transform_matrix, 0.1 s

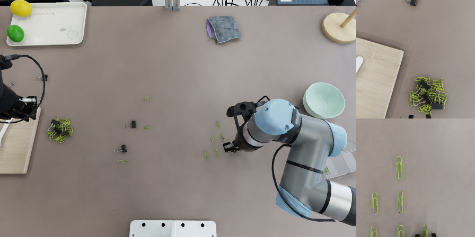R 348 -219 18, 0 0 -100, 25 -97 0, 18. L 422 427 143, 0 0 -100, 25 -97 0, 18. Camera 181 -11 785, 34 -1 -94, -1 -100 1
right matrix: 0.968 0.250 0.004 0.348 0.250 -0.968 0.004 -0.219 0.005 -0.003 -1.000 0.018; gripper: 0.018
left matrix: 0.968 0.253 0.003 0.422 0.253 -0.968 0.002 0.427 0.004 -0.001 -1.000 0.143; gripper: 0.018

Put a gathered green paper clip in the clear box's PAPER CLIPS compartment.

right matrix: 0.968 0.249 0.003 0.347 0.249 -0.968 0.002 -0.220 0.003 -0.002 -1.000 0.013
left matrix: 0.967 0.253 0.002 0.422 0.253 -0.967 0.002 0.427 0.002 -0.001 -1.000 0.143
